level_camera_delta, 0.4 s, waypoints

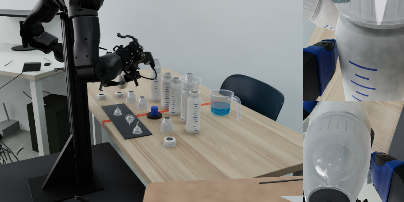R -102 345 1279, -21 57 79, 37 80 -47, 42. L -113 374 1325, 94 32 13, -19 80 -57, 47. Camera 508, 0 34 94, 100 0 0

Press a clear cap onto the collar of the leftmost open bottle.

R502497497500500500512 L502495493499504497481
